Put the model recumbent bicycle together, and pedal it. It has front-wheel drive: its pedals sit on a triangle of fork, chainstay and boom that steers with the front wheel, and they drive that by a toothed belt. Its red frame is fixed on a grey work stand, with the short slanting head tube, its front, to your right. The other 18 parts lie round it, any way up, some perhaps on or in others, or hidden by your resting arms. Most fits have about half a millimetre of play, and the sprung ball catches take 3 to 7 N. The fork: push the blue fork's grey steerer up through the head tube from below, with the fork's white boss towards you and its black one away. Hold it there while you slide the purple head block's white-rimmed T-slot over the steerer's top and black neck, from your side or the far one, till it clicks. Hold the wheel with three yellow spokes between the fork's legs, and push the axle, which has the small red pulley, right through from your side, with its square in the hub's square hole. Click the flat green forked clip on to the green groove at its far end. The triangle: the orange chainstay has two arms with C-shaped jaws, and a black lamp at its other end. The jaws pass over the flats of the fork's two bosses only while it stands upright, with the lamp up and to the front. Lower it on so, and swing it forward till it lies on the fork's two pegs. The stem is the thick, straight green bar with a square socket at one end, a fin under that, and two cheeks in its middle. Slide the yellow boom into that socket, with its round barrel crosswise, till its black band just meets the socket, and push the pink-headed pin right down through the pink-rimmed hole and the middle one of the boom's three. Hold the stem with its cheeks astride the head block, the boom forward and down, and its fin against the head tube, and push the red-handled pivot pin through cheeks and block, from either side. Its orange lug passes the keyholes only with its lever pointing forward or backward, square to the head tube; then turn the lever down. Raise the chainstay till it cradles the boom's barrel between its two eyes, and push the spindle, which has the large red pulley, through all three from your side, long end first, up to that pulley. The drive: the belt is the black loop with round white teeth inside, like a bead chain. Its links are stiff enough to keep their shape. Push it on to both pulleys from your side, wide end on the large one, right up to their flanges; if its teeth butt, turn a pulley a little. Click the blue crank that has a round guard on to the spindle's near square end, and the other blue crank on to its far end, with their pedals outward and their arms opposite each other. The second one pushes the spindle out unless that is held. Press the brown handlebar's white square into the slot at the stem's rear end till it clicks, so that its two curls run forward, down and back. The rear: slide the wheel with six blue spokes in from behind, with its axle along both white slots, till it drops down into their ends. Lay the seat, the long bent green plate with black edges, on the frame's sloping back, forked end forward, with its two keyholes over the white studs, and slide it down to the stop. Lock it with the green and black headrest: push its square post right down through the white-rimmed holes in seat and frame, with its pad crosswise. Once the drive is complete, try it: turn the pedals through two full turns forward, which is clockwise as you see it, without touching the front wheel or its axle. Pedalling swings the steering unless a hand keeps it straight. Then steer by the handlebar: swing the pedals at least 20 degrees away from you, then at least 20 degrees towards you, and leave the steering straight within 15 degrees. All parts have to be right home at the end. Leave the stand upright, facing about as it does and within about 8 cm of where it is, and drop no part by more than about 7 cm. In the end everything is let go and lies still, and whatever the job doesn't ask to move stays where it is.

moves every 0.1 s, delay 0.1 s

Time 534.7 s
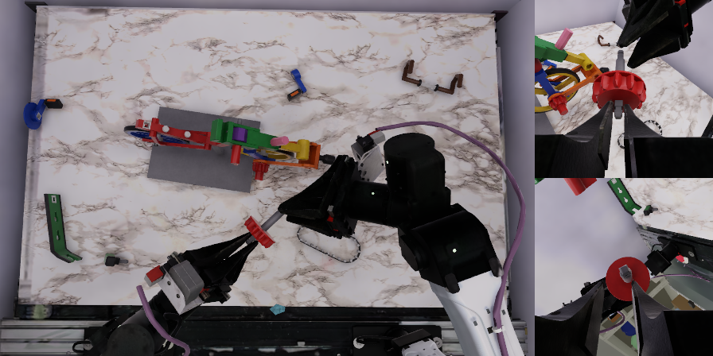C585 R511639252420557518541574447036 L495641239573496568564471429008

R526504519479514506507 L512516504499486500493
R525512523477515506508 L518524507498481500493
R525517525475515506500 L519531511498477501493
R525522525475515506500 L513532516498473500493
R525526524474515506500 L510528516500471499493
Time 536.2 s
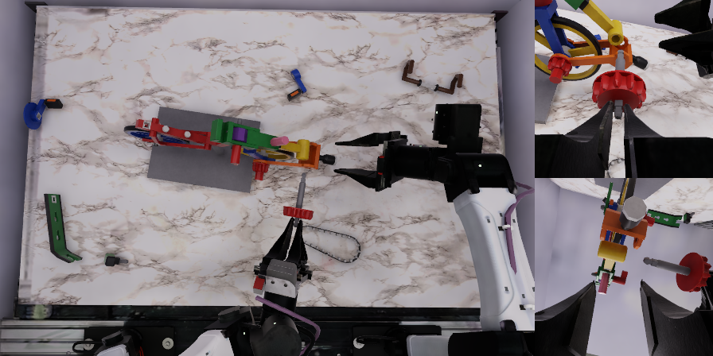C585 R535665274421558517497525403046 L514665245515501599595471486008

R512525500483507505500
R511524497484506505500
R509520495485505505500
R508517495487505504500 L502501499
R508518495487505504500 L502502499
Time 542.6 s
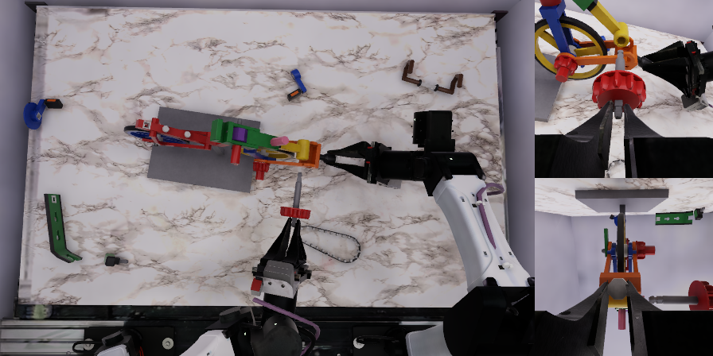C585 R534681275420559511486500401019 L513665245513501599595470488008

R499496503499498497490
R499497502
R499498501
hold
hold
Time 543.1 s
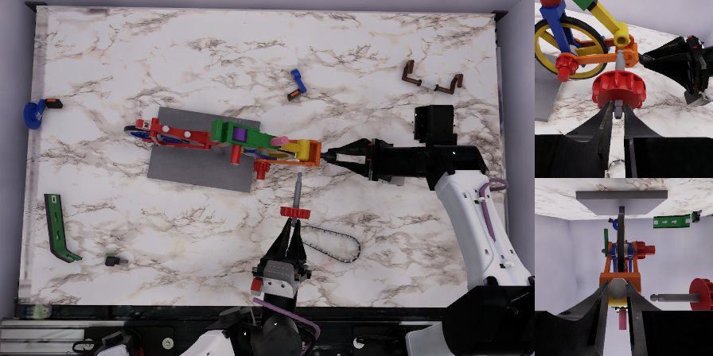C585 R534680276421561510488500401019 L513665245513501599595470488008

hold
hold
hold
hold
hold
hold
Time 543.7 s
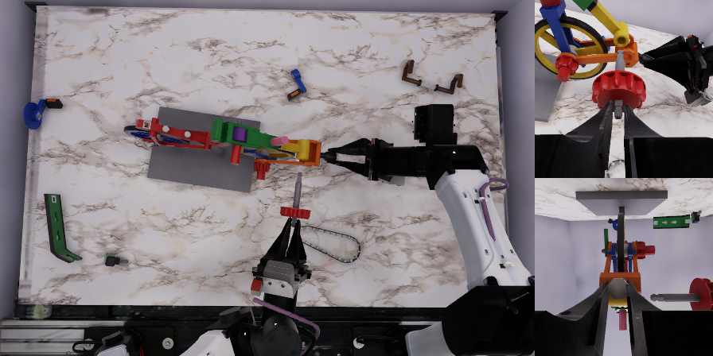C585 R534680276421561509488500401019 L513665245513501599595470488008

R499499500499499499490
R498497501499498497490
R498496501499498496490
R499496500499499496490
R499496499499499496490
R499496499499500496490
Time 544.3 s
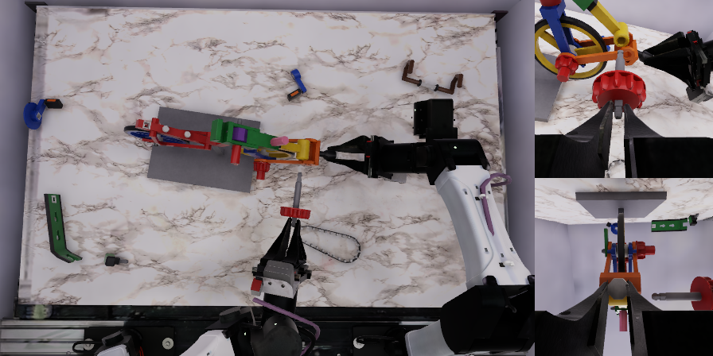C585 R534678277423564508490499401019 L513665245513501599595470488008

R498494499499500494490
R498493499499500493490
R498493498499501493490
R498492498499501493490
R498492497499502492490
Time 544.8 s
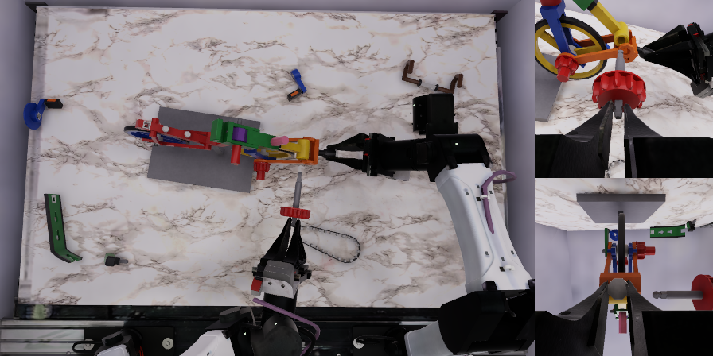C585 R533676277427568506491499400019 L513665245513501599595470488008

R498490497499502491490
R498490497499502490490
R497488497499503489490
R497488497500503489490
R497488496500503489490
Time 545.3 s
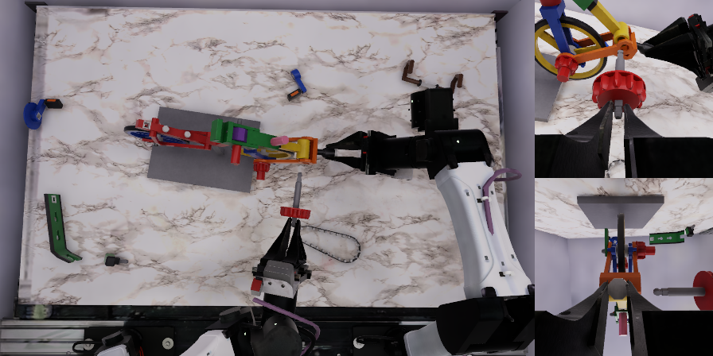C585 R532674277433574505490498400019 L513665245513501599595470488008

R500500500500500500490
R500500500500500500490
hold
hold
hold
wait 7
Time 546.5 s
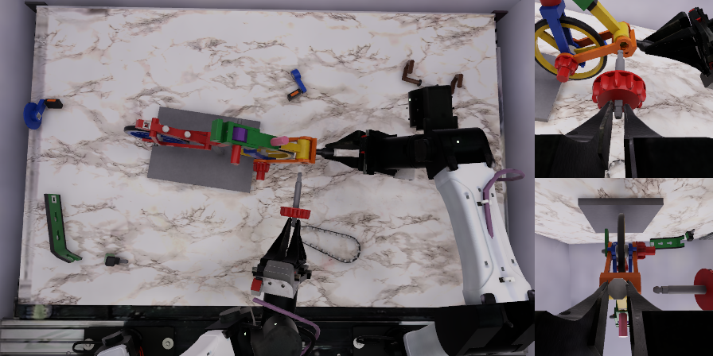C585 R532673277436576505490499400019 L513665245513501599595470488008

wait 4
R499498499500500499490 L502499501501499500494
R498497499500500497490 L504499503501497501494
R497495500500500496490 L505499505501496501494
R497493500500500494490 L507498507501495501494
R496491501500500493490 L507496508502496500494
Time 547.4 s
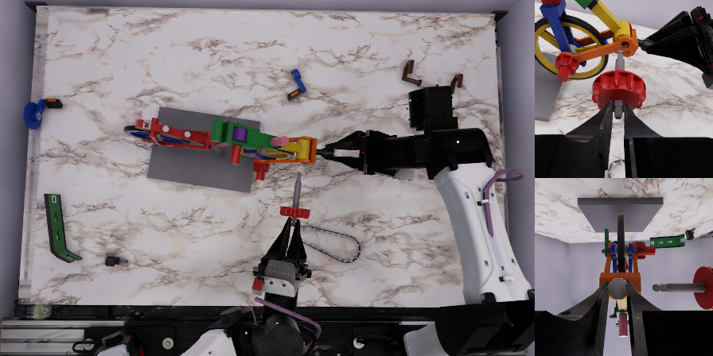C585 R532673277435576505490498401019 L514666246512502599595472489008

R496490501500500492490 L506494508502497499494
R497492500499500494490 L504494508
R497494500499500495490 L504494509
R498495500499500497490 L504493508
R498496500500500497490 L504493507
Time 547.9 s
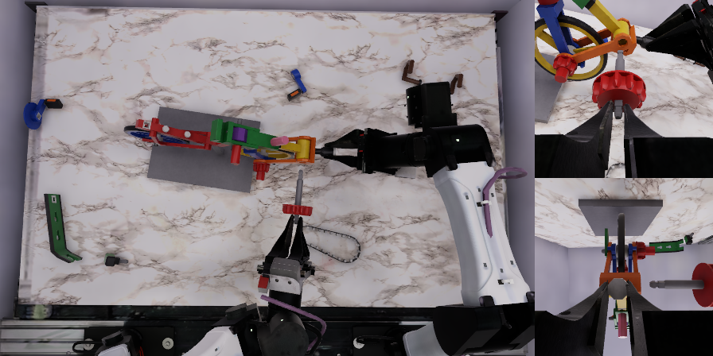C585 R532671277439579505491499400019 L514666247510501599596472490008

R498496500 L505494505
R498496500 L505494504
R498496500 L505494504
R498497500 L505494504
L504495504
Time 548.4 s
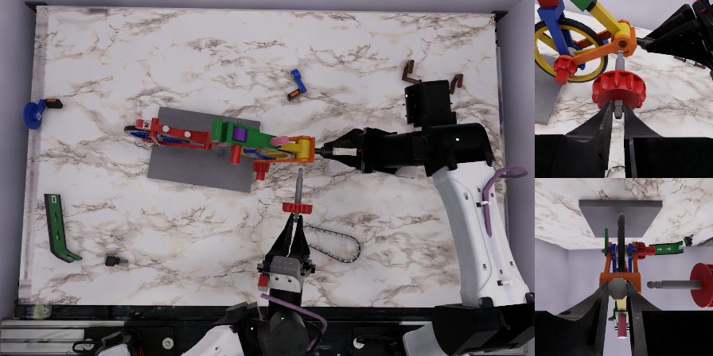C585 R531671277441581505491499400019 L515665247510500599596472490008

L502497503
hold
hold
hold
hold
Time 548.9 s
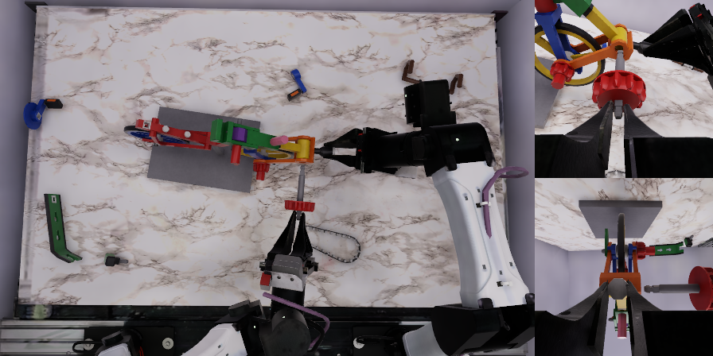C585 R531670277441581505491499400019 L515665248510500600595471491008

L500501502
L499502505500499500494
L499501507
L500501509
L500500509499500498494
L502500509499500497494
L501501507
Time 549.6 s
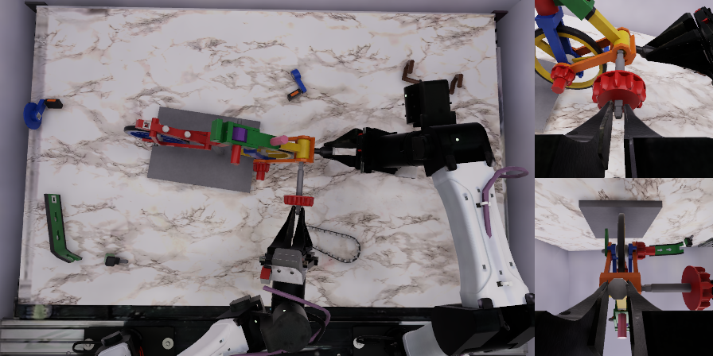C585 R531670277441581505491499400019 L515665251508500600595471492008

L500501508499500496494
L500502508499500494494
L500502509499500493494
L501501510499500492494
L501501509499501491494
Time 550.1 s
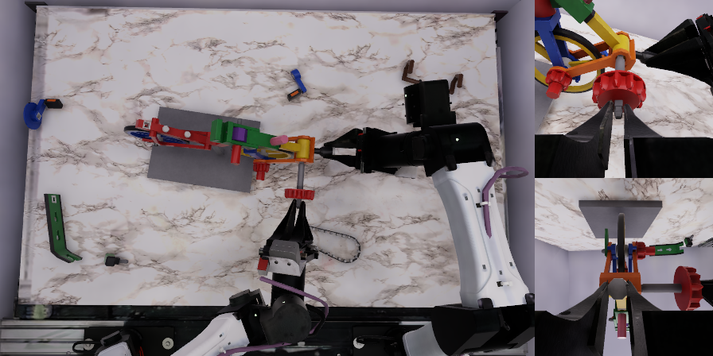C585 R531670277441581505491499400019 L515665254508500600594466492008

L501500509499501491494
L501501509499501491494
L501501510499500492494
L502501509499500493494
L502501509499500493494
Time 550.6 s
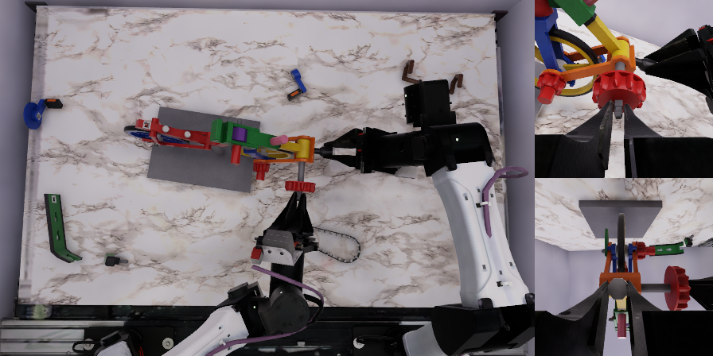C585 R531670277441581505491499400019 L516665258508500600591459493008

L501501508499501493494
L501500508499501494494
L501500508499501494494
L501501509499500494494
L501501508499500494494
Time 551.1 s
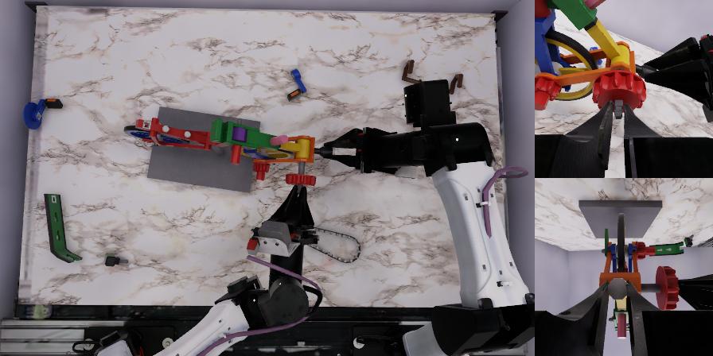C585 R531670277441581505491499400019 L516665261508500600589454493008

L501500509499500494494
L501500509499501494494
L501500508499501495494
L502500508499501496494
L502500508499500497494
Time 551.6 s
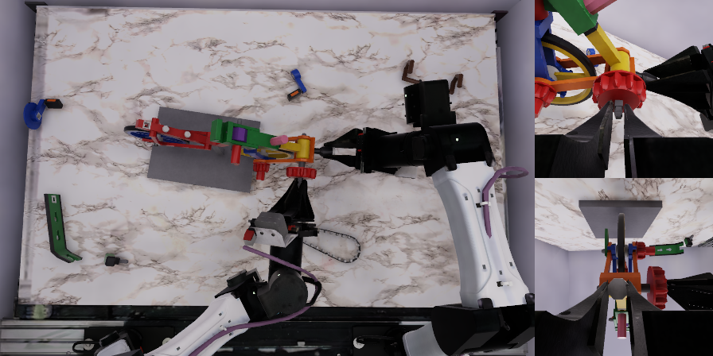C585 R531670277441581505491499400019 L516665264508500600586450493008

L502500509
L502500509
L501500506
L501500503
hold
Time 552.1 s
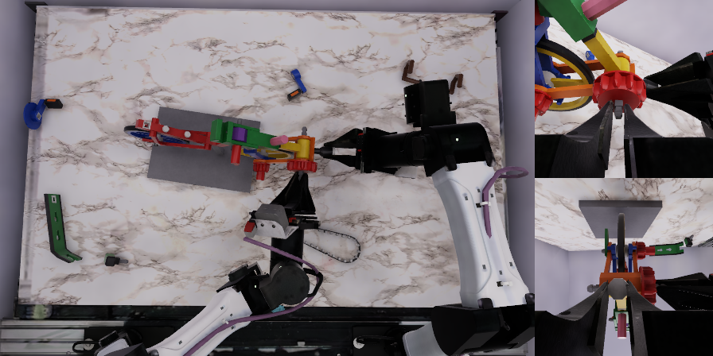C585 R531670277441581505491499400019 L516665267507500600586450493008

hold
R500500499
R500499499499501500490 L501500500500500500494
L501500500500500501516
L501500500500500501516
L500500500500500501515
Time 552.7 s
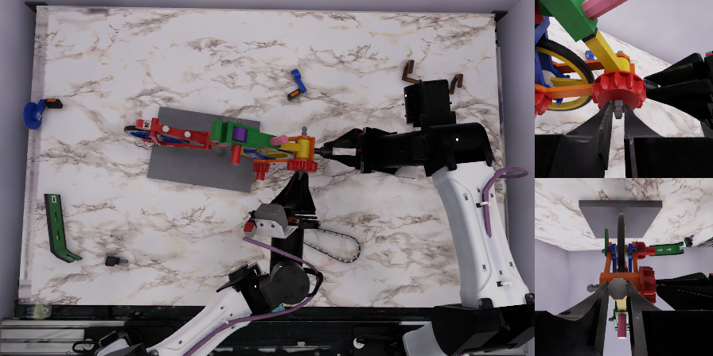C585 R531670277441581505491499400019 L517664267507500600585448494021

L500503499
L499504498
L499504498
L499504498
L499504492
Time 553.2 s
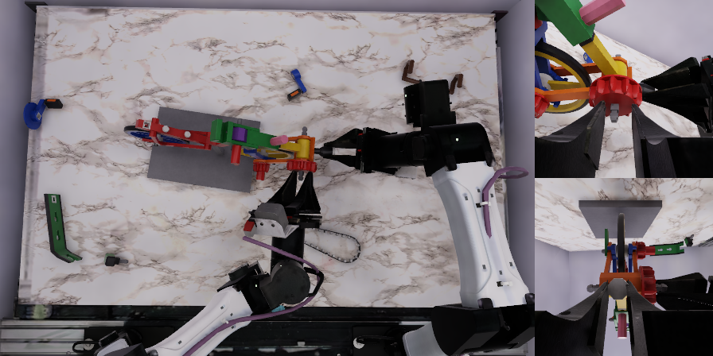C585 R531670277441581504490498401019 L517664267507499600585448494023

L499505486
L497505473
L496504461
L497502463500504505500
L497494474500508507500
L497490486500512509500
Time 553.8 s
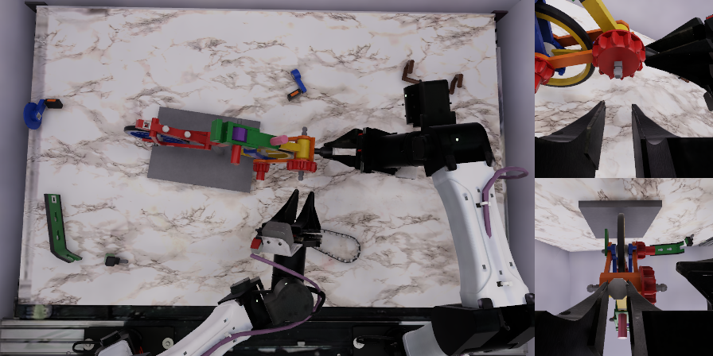C585 R531670277441581504490498401019 L518670256513503599588454490023

L499494490500515512500
L502500489499517515500
L503506488498518517500
L505507487498519518500
L504506487498519518500
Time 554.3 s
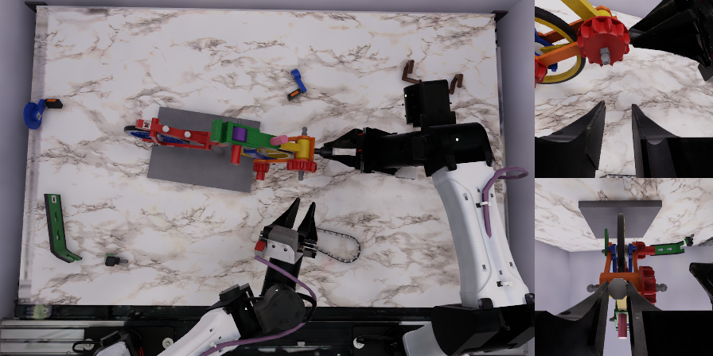C585 R531670277441581504490498401019 L520671253530508595591467474023

L504506487498520518500
L503506487498520518500
L503507487499520518500
L503507486499520518500
L504507486499520518500
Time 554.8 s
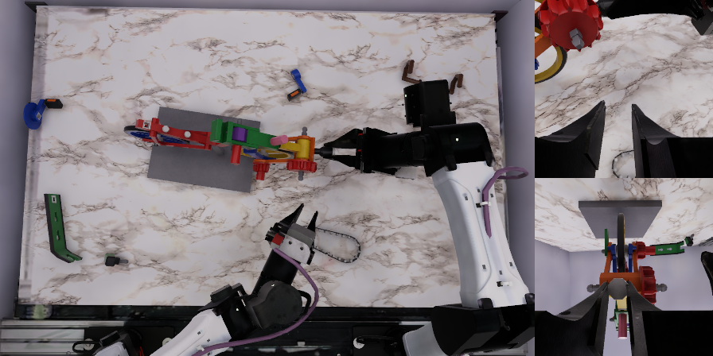C585 R531670277441581504490498401019 L522674250546519587588482457023

L504506486499520517500
L505503487499520516500
L506498488499520515500
L508493489500520514500
L509490489500520513500
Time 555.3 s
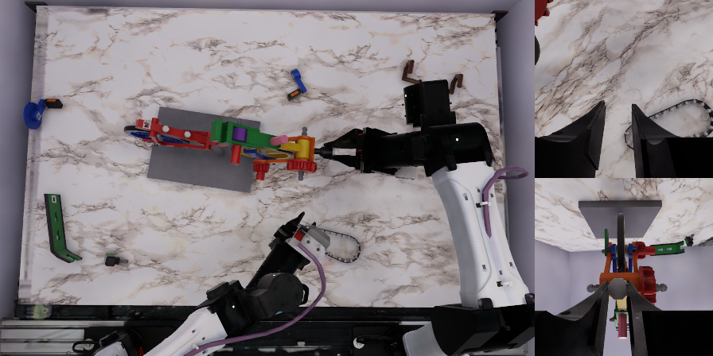C585 R531670277441581504490498401019 L524683245560538571577500436023

L509490489501520513500
L508492489500520513500
L508493489500520513500
L508496489500521514500
L507500489500521515500
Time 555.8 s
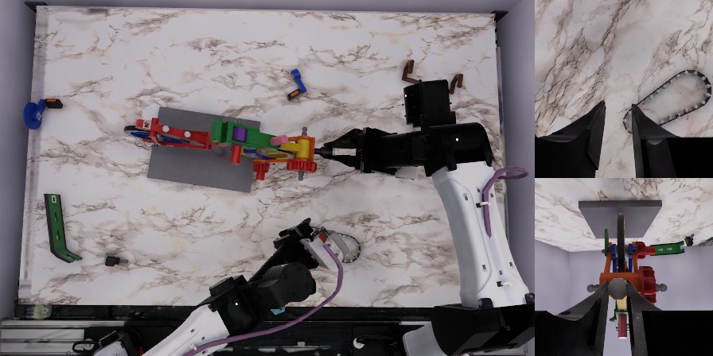C585 R531670277441581504490498401019 L527683241566550555559510420023

L507505489499521516500
L506510489499521517500
L506513488498520518500
L505513487498520518500
L505511488498520517500
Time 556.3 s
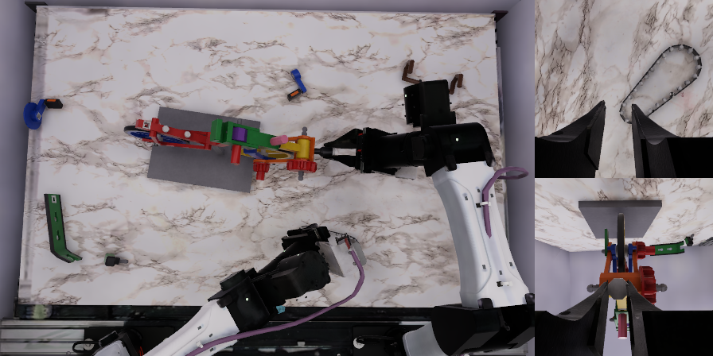C585 R531670277441581504490498401019 L529686238566564539537516409023

L504511487498521517500
L504512486498521517500
L504512485497522517500
L503512484497522517500
L503512484497522517500
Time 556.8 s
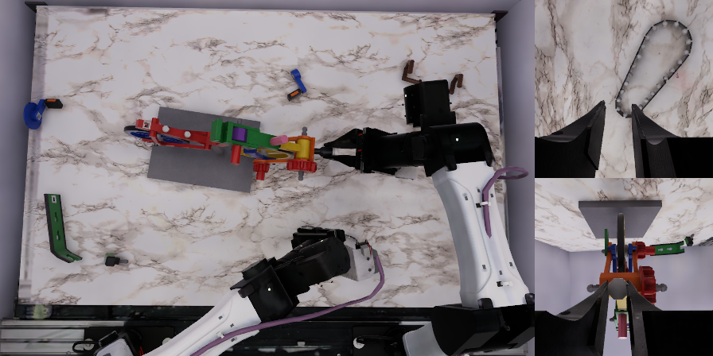C585 R531670277441581504490498401019 L532689235559578522513518403023

L502512483497522517500
L503512482497522518500
L502512480496522518500
L501512480496522518500
L499512479496522518500
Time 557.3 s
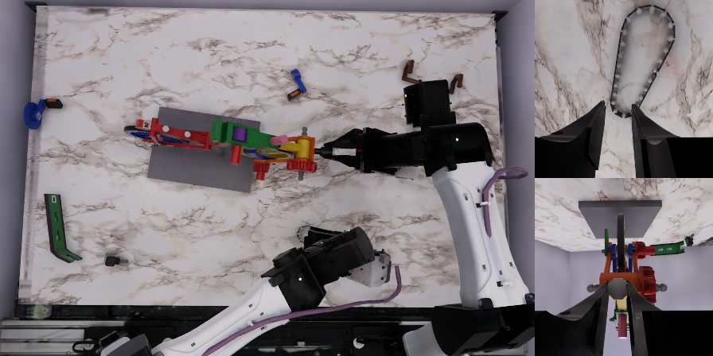C585 R531670277441581504490498401019 L534693232546588508488515402023

L496509483496517514500
L496509483496516513500
L495508484496515512500
L499506485497515512500
L500507484497515512500
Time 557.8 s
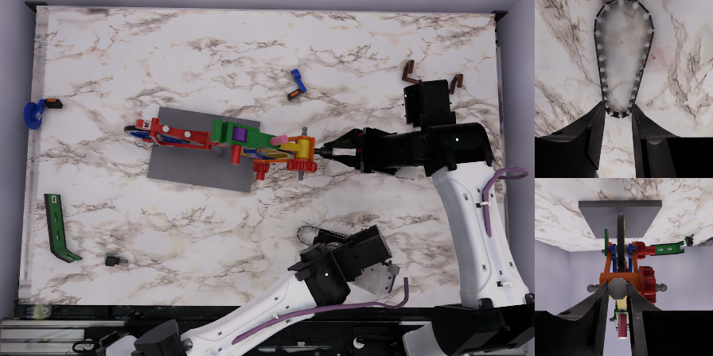C585 R531670277441581504490498401019 L535696230533594499470510405023

L498508483496515513500
L496508483496515513500
L494506486497512511500
L492504488497508508500
L492501490498506505500
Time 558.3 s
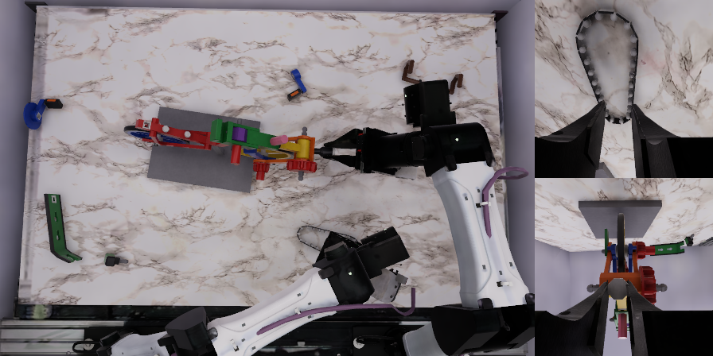C585 R531670277441581504490498401019 L536699227522597493457504410023

L495499492498504503500
L497499494499503502500
L498499494499503502500
L500499495
L501499496
